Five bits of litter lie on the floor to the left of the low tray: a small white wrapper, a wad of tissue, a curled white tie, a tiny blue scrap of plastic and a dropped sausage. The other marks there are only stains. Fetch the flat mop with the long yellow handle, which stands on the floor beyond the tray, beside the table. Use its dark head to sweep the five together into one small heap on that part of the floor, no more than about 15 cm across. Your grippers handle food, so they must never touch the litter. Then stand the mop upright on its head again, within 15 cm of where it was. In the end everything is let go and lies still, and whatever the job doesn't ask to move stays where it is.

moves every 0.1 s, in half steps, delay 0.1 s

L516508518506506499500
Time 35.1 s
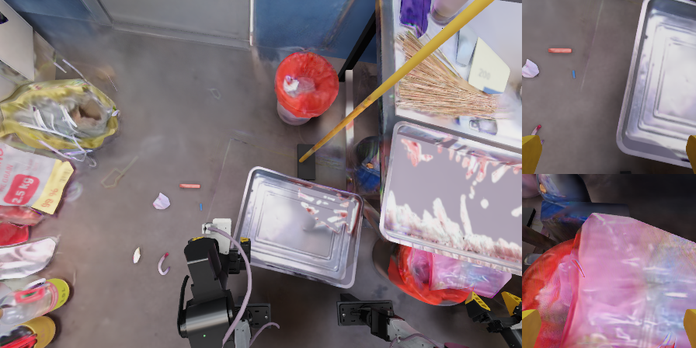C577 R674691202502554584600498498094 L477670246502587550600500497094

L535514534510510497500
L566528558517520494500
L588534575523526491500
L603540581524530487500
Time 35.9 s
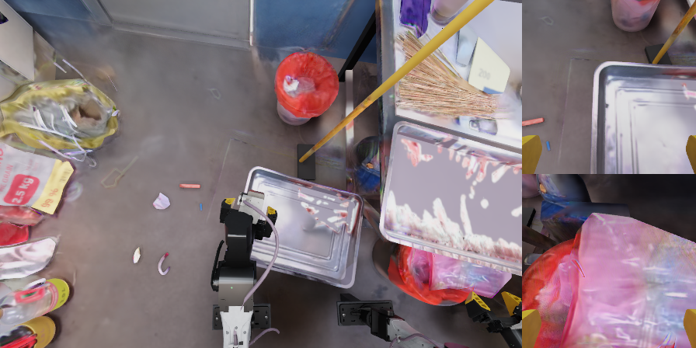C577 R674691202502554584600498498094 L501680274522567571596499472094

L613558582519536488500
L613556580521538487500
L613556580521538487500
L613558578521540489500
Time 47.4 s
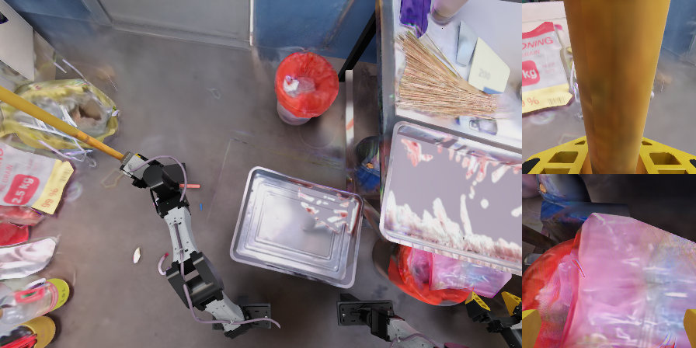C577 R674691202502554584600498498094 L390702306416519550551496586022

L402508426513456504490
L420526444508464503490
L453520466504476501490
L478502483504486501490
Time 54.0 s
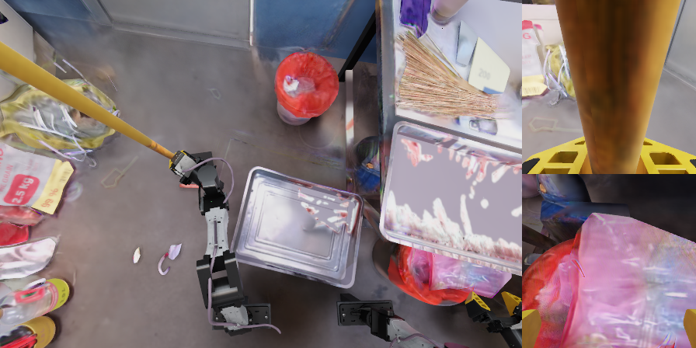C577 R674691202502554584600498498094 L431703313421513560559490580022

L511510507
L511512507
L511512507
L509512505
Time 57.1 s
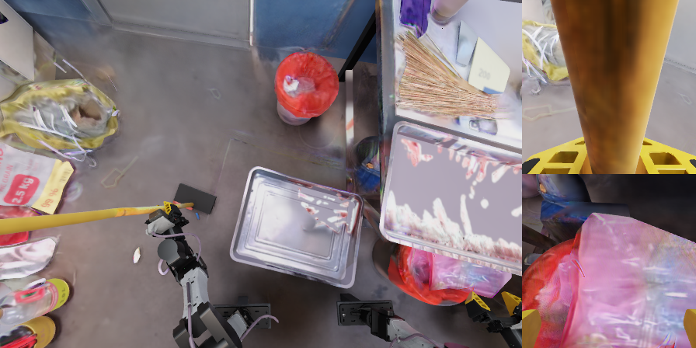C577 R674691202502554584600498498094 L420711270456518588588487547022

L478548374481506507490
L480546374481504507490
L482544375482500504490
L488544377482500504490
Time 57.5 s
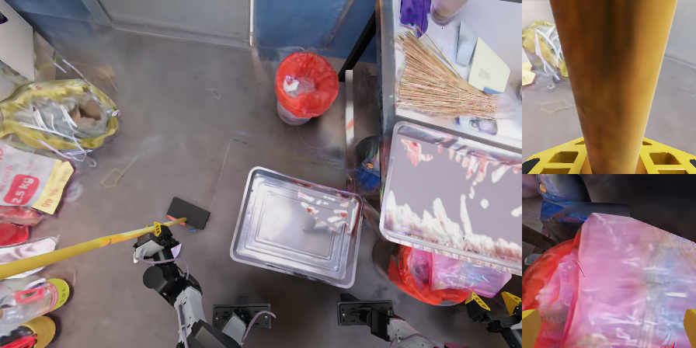C577 R674691202502554584600498498094 L413711253456519588588488547022

L495542380484500504490
L499542381484498504490
L503542387486494504490
L508542394486494502490
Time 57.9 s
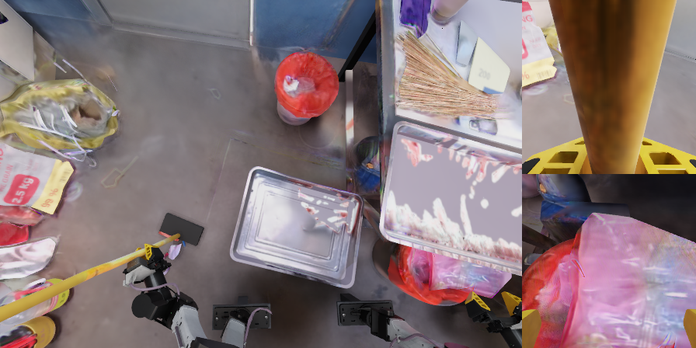C577 R674691202502554584600498498094 L407711236452519586585488551022

L515542415486496502490
L520540433488498502490
L525536456490502501490
L526532468492504501490
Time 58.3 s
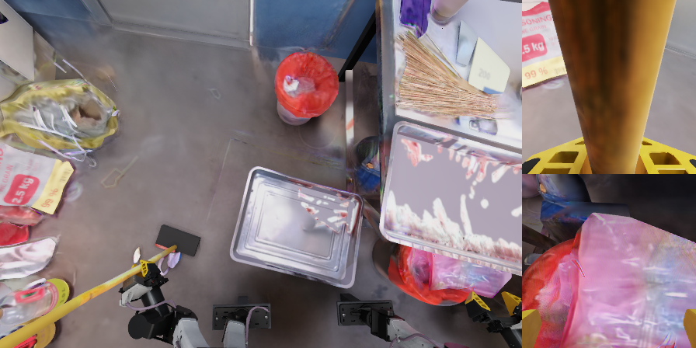C577 R674691202502554584600498498094 L406711226449519584584489553021

L527522476494506501490
L527514478496506501490
L524496485496506501490
L525480491496506501490
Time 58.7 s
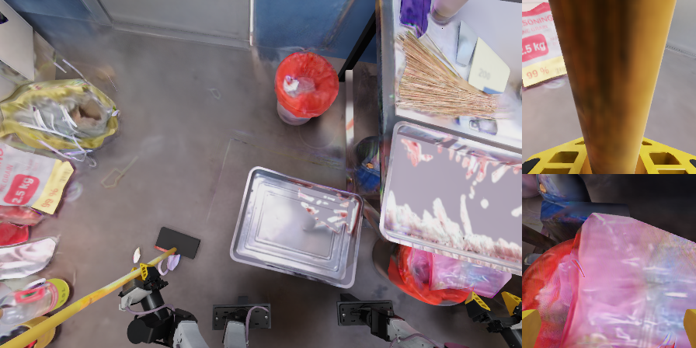C577 R674691202502554584600498498094 L407710224450520584584489553021

L524456511
L518434528501504506490
L514422543501504510490
L515420553503504510490
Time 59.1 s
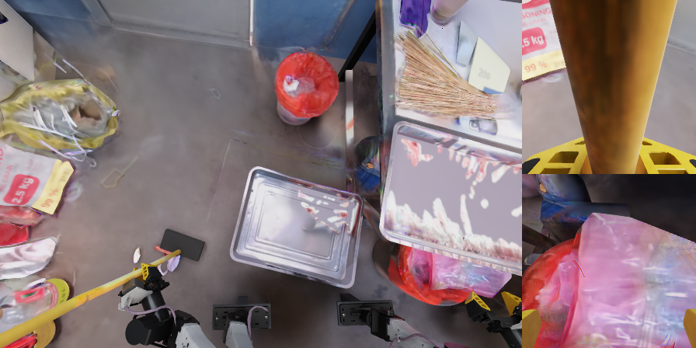C577 R674691202502554584600498498094 L409705227451523584584488553021

L510442533503502510490
L506464513505500505490
L502482500
L506488501
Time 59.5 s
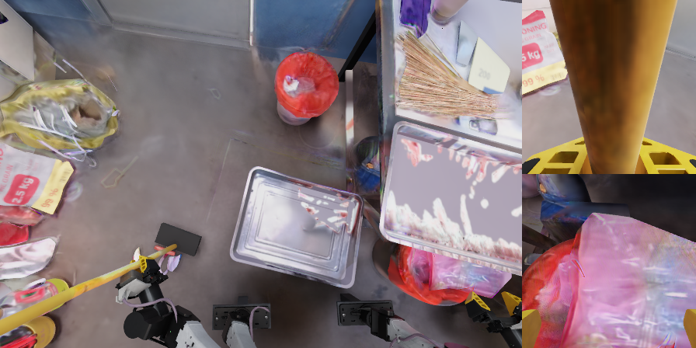C577 R674691202502554584600498498094 L409699231450522584584490553021

L508486501
L508486503
L508486503
L508488503
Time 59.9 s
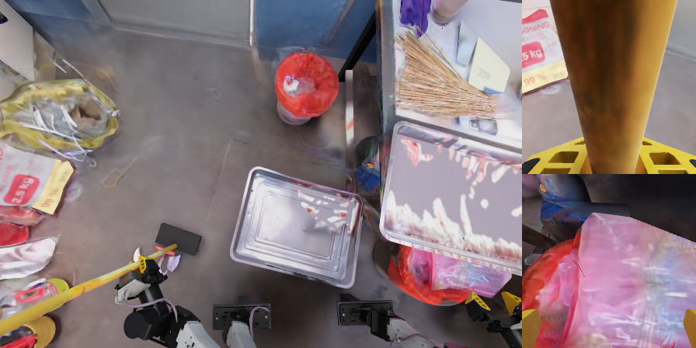C577 R674691202502554584600498498094 L409699231449521583584490554021

L508492503
L506496503
L504500501
hold
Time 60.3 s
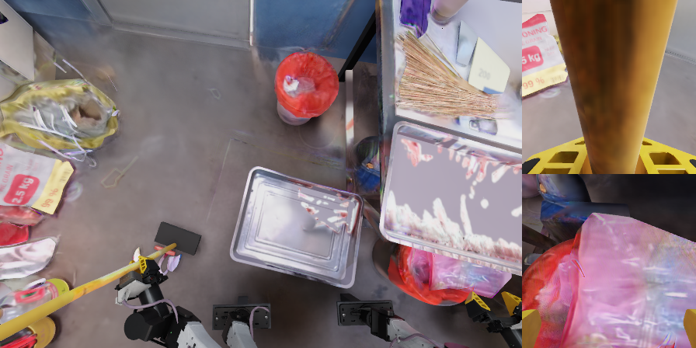C577 R674691202502554584600498498094 L410698232450520584585490552021

hold
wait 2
L485500492498488500490
L472498485498476502490
L444494475500456502490
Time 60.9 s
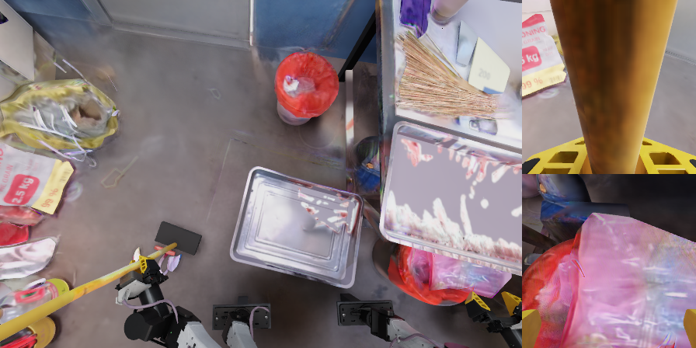C577 R674691202502554584600498498094 L410698231449520584584490554022

L425492463500438502490
L410490457502424502490
L399494453502416498490
L393498451504412498490
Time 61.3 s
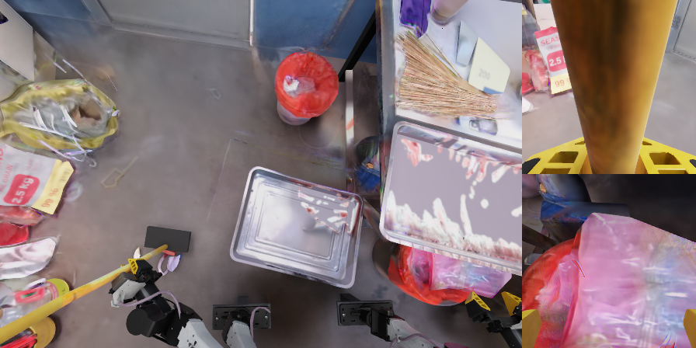C577 R674691202502554584600498498094 L401695229428519567567491574022

L392502447504408498490
L394504447504406498490
L398504447502406498490
L403502448502404500490
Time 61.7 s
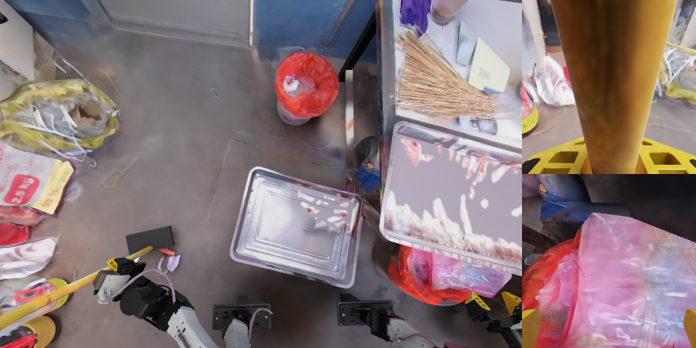C577 R674691202502554584600498498094 L386696227409520536534490593022

L406504448502404500490
L411512451502402500490
L415516453500402500490
L419522454500404502490
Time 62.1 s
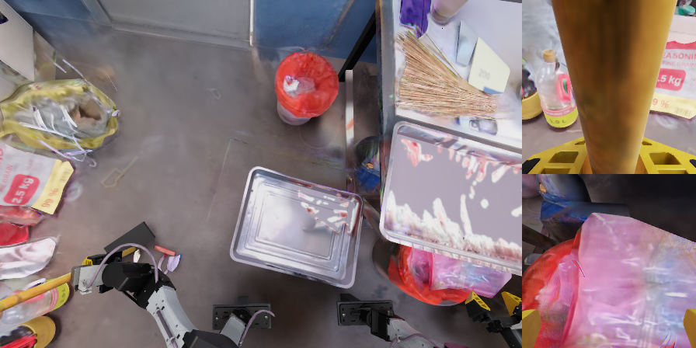C577 R674691202502554584600498498094 L370696225403522497495490599022

L426524455499406504490
L444522457499418506490
L463520460499430510490
L487510465500450512490
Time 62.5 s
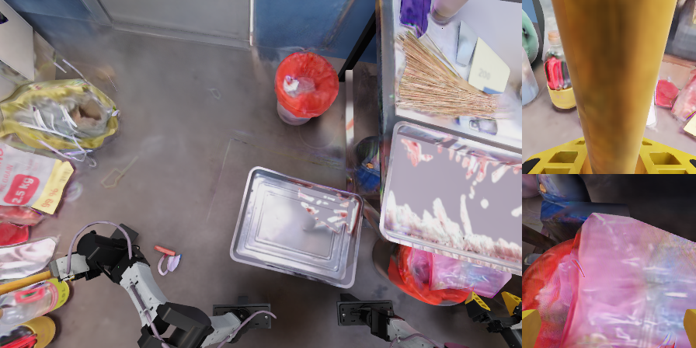C577 R674691202502554584600498498094 L357701224410525464461492592022

L502502469498464512490
L511500472497474508490
L511502476493478505490
L511508478492482503490
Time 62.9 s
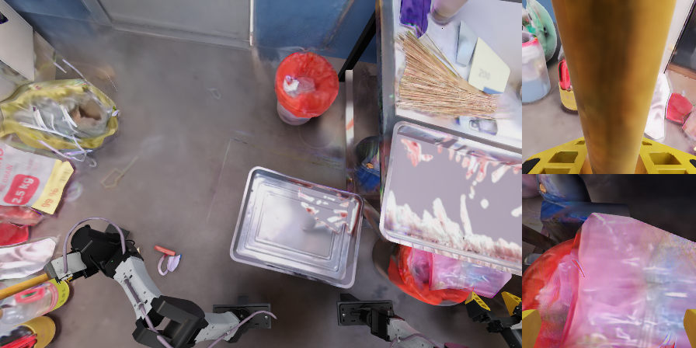C577 R674691202502554584600498498094 L356700222412522458454487588022

L510510481490482501490
L510512483490484499490
L508510485492488499490
L507504489494492501490
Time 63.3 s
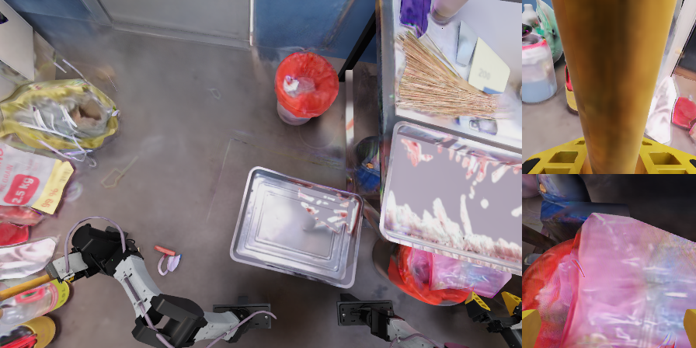C577 R674691202502554584600498498094 L357701221414521453450489586022

L503498492498494500490
L503498496
hold
hold
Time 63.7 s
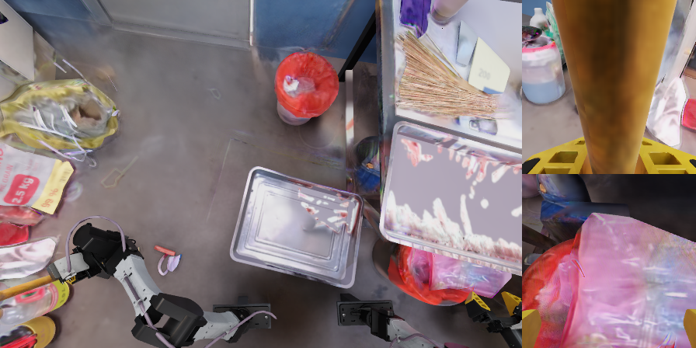C577 R674691202502554584600498498094 L357701220416520450447491584022

hold
hold
L497510508
L498522512
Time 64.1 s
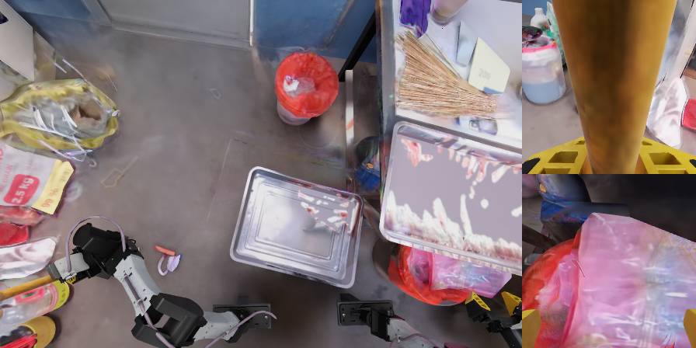C577 R674691202502554584600498498094 L357701220416520450447490584022

L496532515504504498490
L496538515504504498490
L495534511504506498490
L495530509506506497490
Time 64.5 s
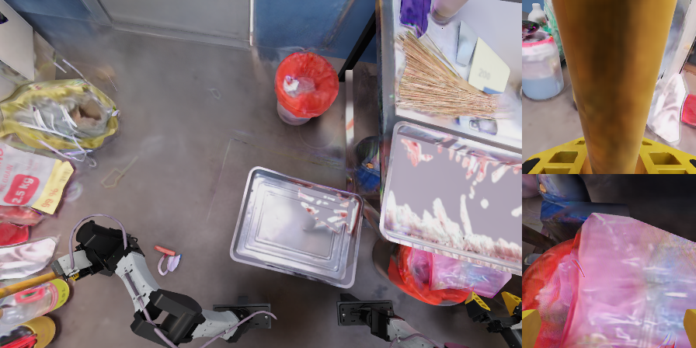C577 R674691202502554584600498498094 L357706222416521450448491585022

L507530505504504498490
L520534501502500498490
L544542494497496494490
L567550485495494491490
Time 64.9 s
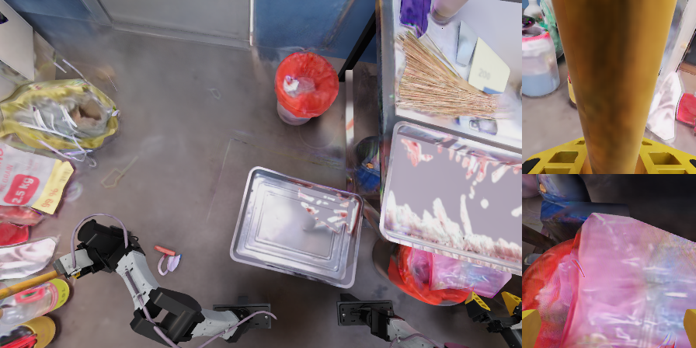C577 R674691202502554584600498498094 L358707223415522452448487585021

L589548474491492489490
L604538464488492487490
L610540462486496484490
L612546461483500480490
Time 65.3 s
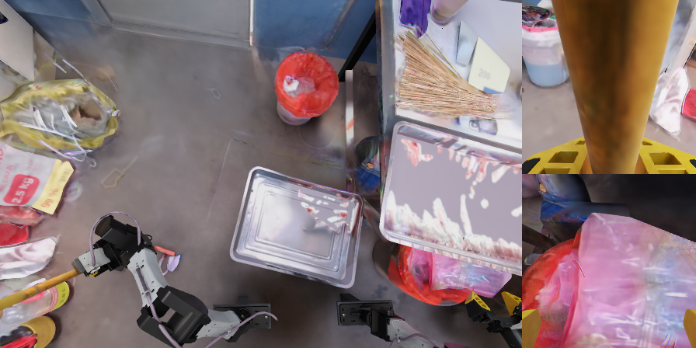C577 R674691202502554584600498498094 L371710222417522448445487582022

L609546456484502482490
L607544452486506482490
L604544448486510482490
L602544448484514482490
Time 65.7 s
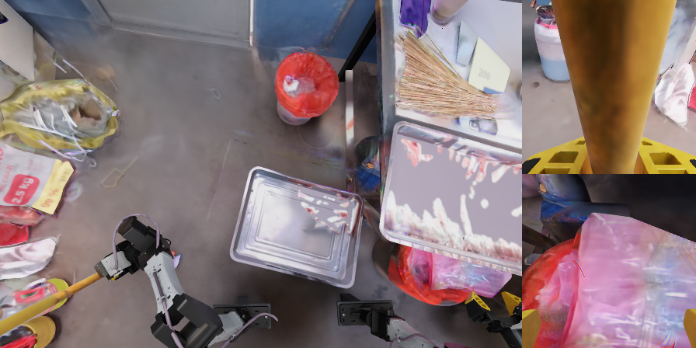C577 R674691202502554584600498498094 L386710219417522449446486583022

L592544450481516480490
L582544449479518479490
L565544455477518479490
L551544461477516479490
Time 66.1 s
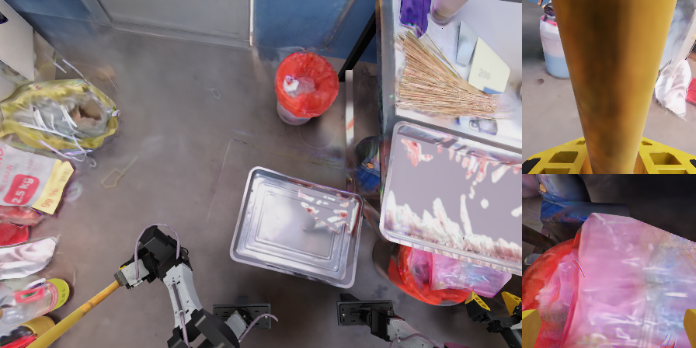C577 R674691202502554584600498498094 L398710214413521455451483585022

L539536471475512479490
L531530476477508481490
L527520476480504486490
L529508474485502492490
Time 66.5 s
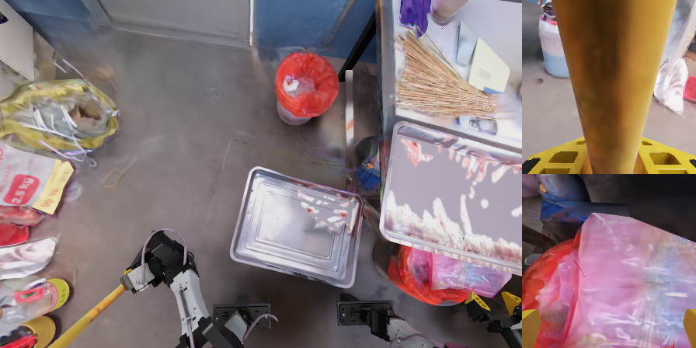C577 R674691202502554584600498498094 L400710213413521456453483587022

L523494475487502492490
L517478478487500492490
L496458486489500493490
L475440497491500495490
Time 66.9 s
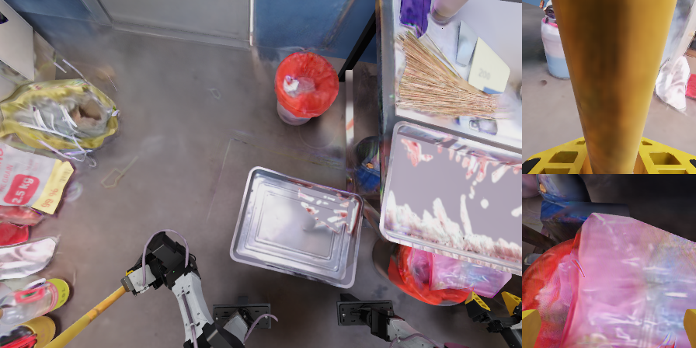C577 R674691202502554584600498498094 L402708212413522456453488588022

L458432505
L450430506
L465456494
L482484488496498497490
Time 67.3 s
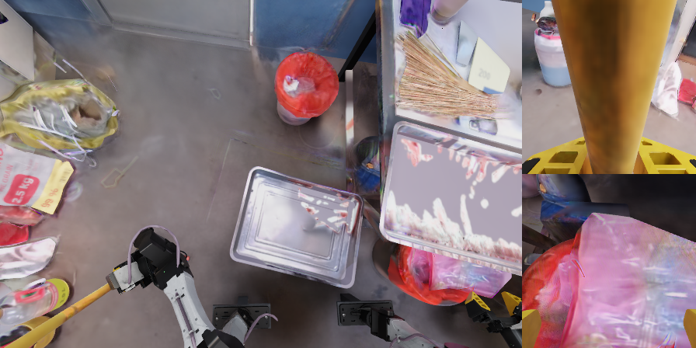C577 R674691202502554584600498498094 L395696216412521458454485588022

L494510485491500493490
L496514482491500493490
L498514482491498493490
L497514480493498495490
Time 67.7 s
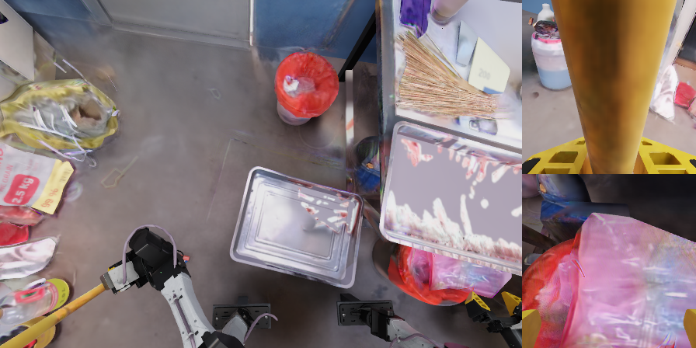C577 R674691202502554584600498498094 L394695216412522458455487588022

L500512484493498495490
L503512490496498497490
L503512494
L503510494
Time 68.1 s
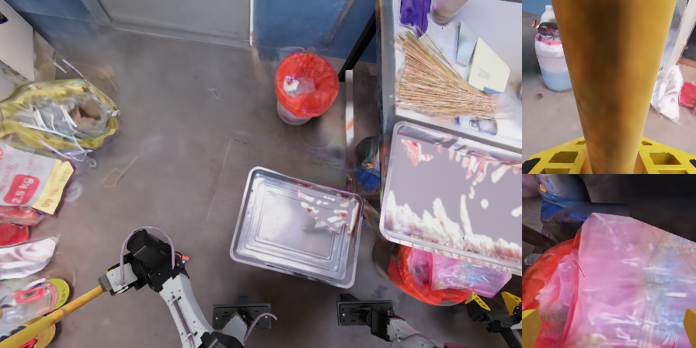C577 R674691202502554584600498498094 L394696214412522457454489588022

L503508496
L502504498
hold
hold
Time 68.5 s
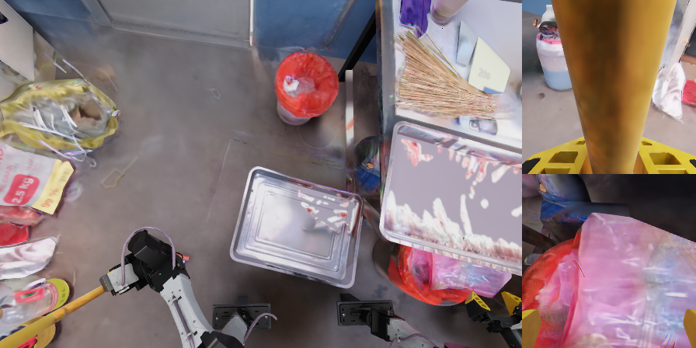C577 R674691202502554584600498498094 L394697214413522457454490588022

L505500522500508498490
L510498543501516496490
L519496588499532494490
L529492631501548492490
L534488667499558492490
L534482681499562492490
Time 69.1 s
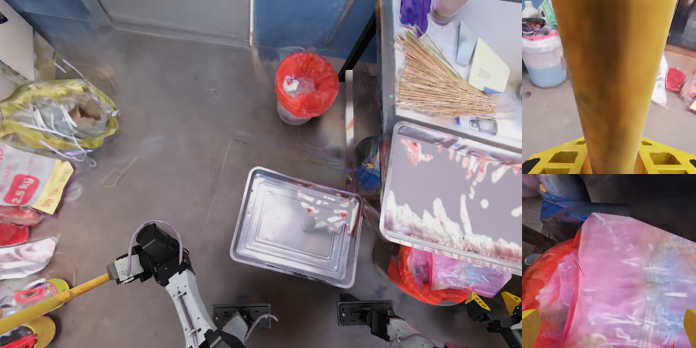C577 R674691202502554584600498498094 L399698228407526473470493595022

L533472689499562494490
L537466695498562496490
L546464698498564498490
L554464701498566498490
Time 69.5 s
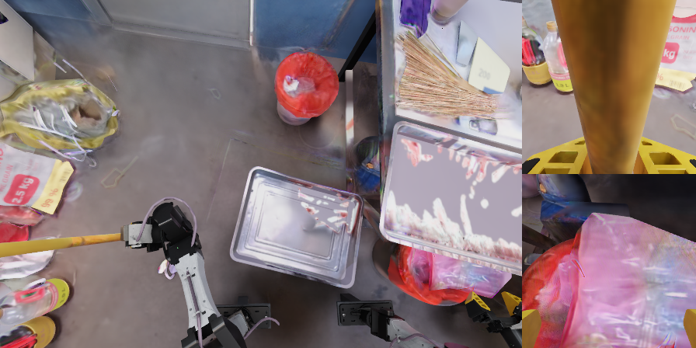C577 R674691202502554584600498498094 L404698255404529501499497600022

L568464699498566498490
L578462698498568500490
L594460694498570502490
L605458690500572502490
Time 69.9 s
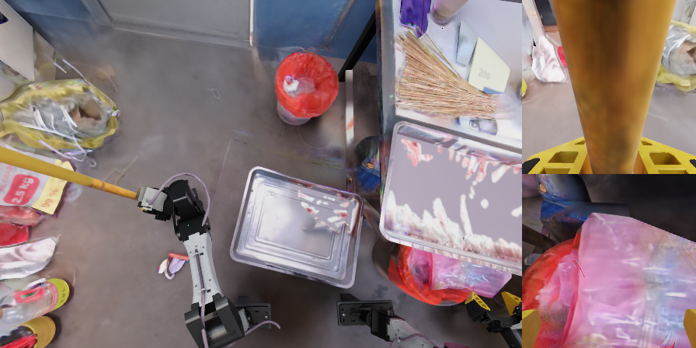C577 R674691202502554584600498498094 L415698283410532528530501595022

L622456682502572502490
L634454676502574504490
L650452664504574503490
L661452655506574503490
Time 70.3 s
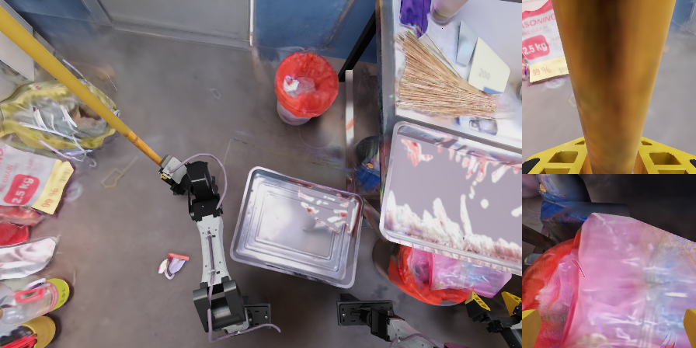C577 R674691202502554584600498498094 L432698307423535554559505580022

L675450639506574503490
L684450627508574503490
L694448610510574501490
L700450599510574501490
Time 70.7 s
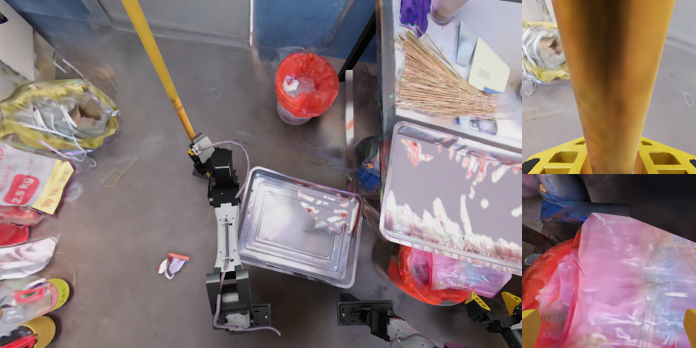C577 R674691202502554584600498498094 L457698324444536575582507557022

L707450586510572501490
L712448579510574501490
L716448567510574501490
L719448558512576500490
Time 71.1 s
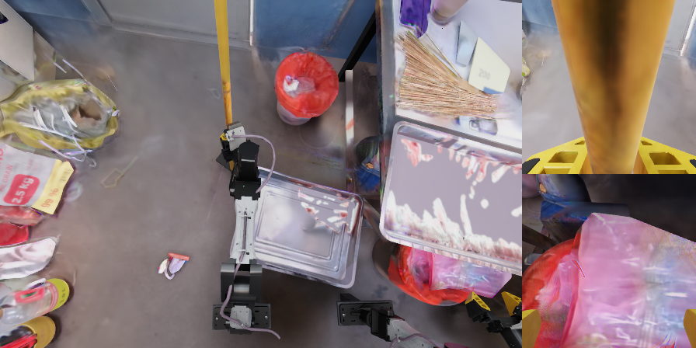C577 R674691202502554584600498498094 L485698335470537588595508529022

L721446544514576498490
L724444531514576498490
L726446513514576496490
L726446499514576496490
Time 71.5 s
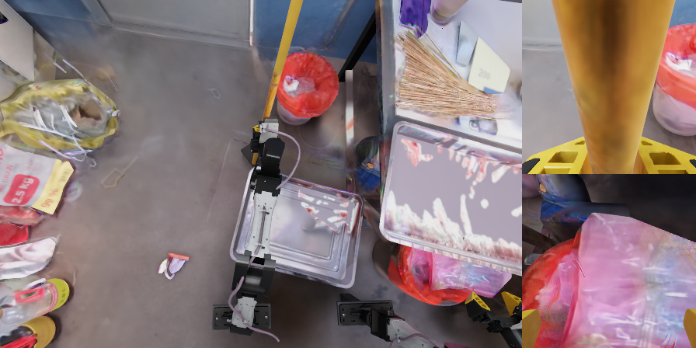C577 R674691202502554584600498498094 L515700340498538592600508499022

L726450487514576496490
L725454479515576494490
L720466471515576494490
L714476468513574492490
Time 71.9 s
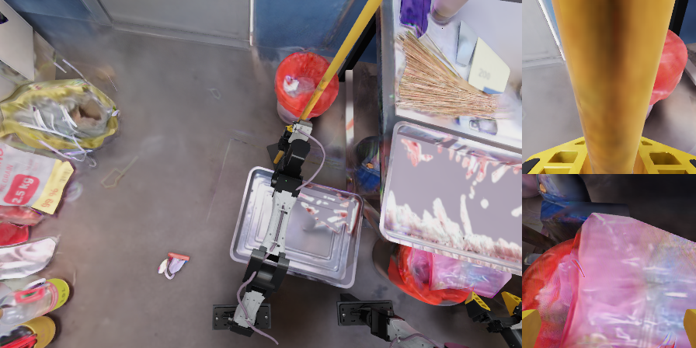C577 R674691202502554584600498498094 L544702337526539589595508469022

L678480471513564492490
L646478473515554492490
L598470481515540492490
L565458492517528490490
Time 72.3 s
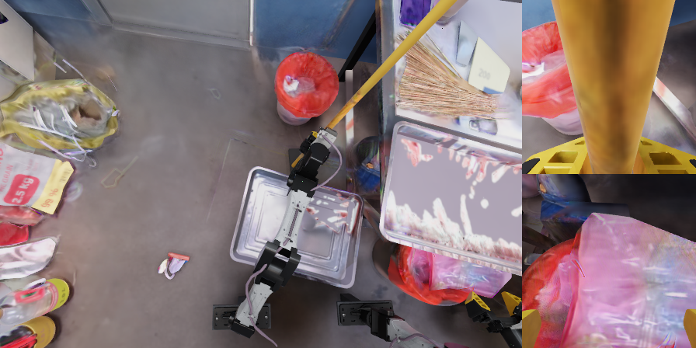C577 R674691202502554584600498498094 L564711334544541580586507449022

L548446496519522489490
L542442497519520488490
L542452495517520490490
L539468491511518493490
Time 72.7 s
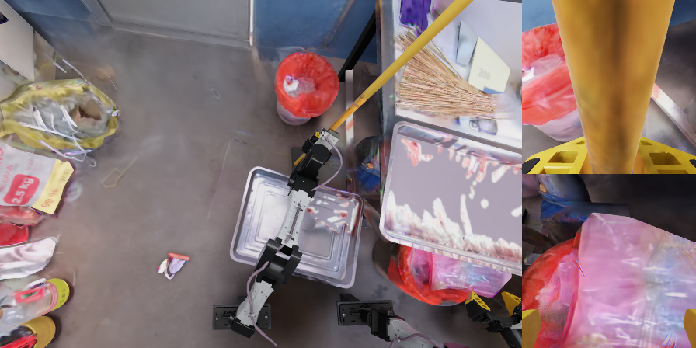C577 R674691202502554584600498498094 L565710335546537581585508448022

L539480489509518493490
L537488489509518493490
L533492490507518493490
L531498490505518495490
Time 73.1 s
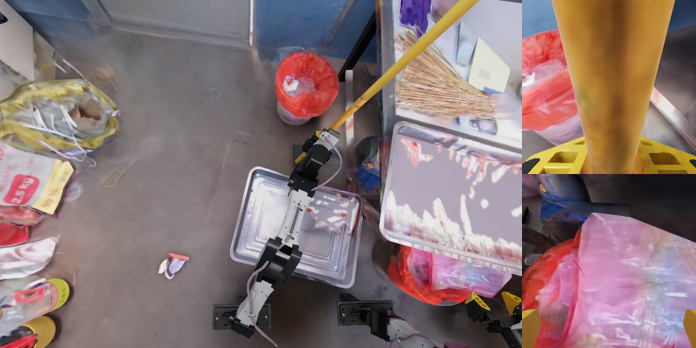C577 R674691202502554584600498498094 L565710335546535582585508448022

L518518496500512498490
L506534499498508502490
L510524499498508502490
L512512496500508500490
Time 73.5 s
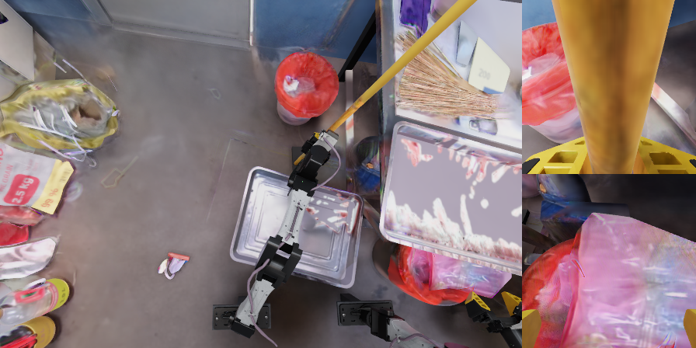C577 R674691202502554584600498498094 L565714335546537581585508448022

L512510496500510500490
L512512496500510500490
L512512496500510500490
L512512496500510500490
L512512496500508500490
L510512499500508500490
L508512499500506500490
L508510499
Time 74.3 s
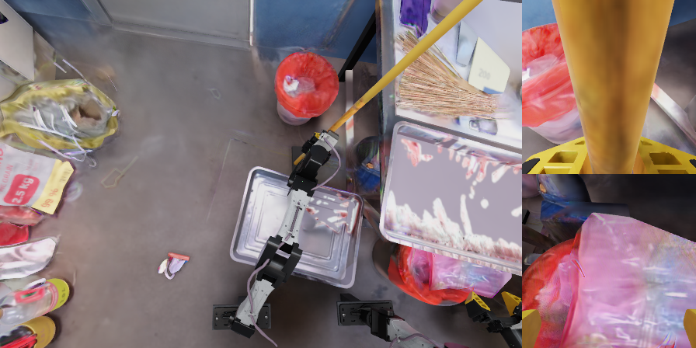C577 R674691202502554584600498498094 L565714335547536580584509446022

L506510499
L506510499
L504510499
L502510498496500501490
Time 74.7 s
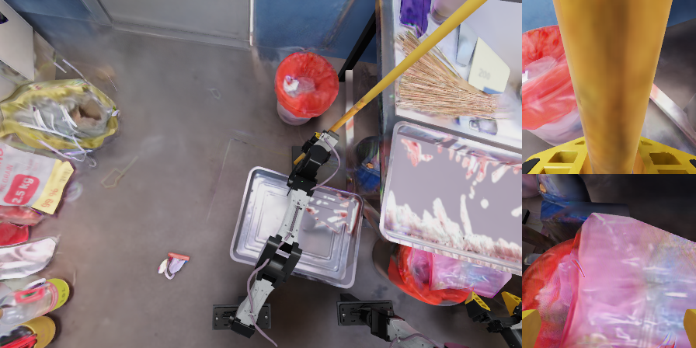C577 R674691202502554584600498498094 L566714335548536580583510446022

L499510496
L499512494494500503490
L499514494494500503490
L499512492494500503514
L497512490494500503500
L496510488494500503500
L494510487494498503489
